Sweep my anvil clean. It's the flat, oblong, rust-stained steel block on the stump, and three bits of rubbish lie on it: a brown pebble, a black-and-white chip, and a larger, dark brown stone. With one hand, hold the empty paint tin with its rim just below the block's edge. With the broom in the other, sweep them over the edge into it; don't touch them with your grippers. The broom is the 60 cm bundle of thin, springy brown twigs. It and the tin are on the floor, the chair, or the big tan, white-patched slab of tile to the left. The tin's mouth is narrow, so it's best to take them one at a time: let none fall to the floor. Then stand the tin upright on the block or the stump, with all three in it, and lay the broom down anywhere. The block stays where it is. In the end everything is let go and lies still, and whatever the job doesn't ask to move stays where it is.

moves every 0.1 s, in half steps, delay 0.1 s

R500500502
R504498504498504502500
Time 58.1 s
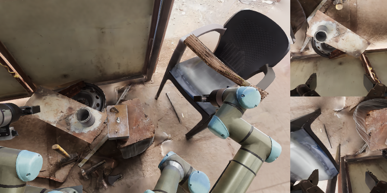C562 R589697355491589545401496487088 L390690329493586551401500486088

R507496509499510506500
R513492513497516508500
R516492518497520510500
R523488524495524513500
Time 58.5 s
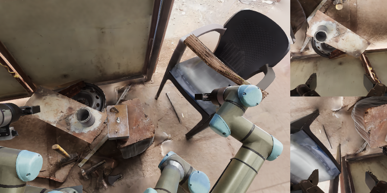C562 R590696357490589544400492494088 L390690329493586551401500486088

R525490529494530517500
R530488533494534519500
R532488537492538521500
R536488540492540521500
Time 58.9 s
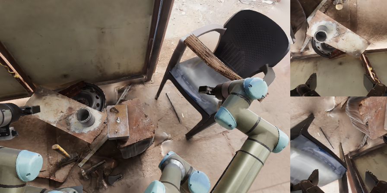C562 R595695362490590543402482513088 L390690329493586551401500486088

R539488544490544523500
R543492546490546523500
R547492549491550525500
R550494551489552525500
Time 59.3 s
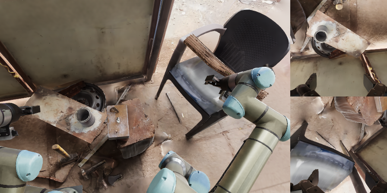C562 R601693369488590541411472537088 L390690329493586551401500486088

R552496555489554527500
R552500557487556528500
R556504558487556528500
R556506558487558528500
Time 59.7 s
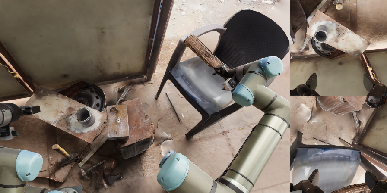C562 R611692380487591539438462569088 L390690329493586551401500486088

R558510558487558528500
R558512558487560528500
R559516560487558526500
R558520558485558526500
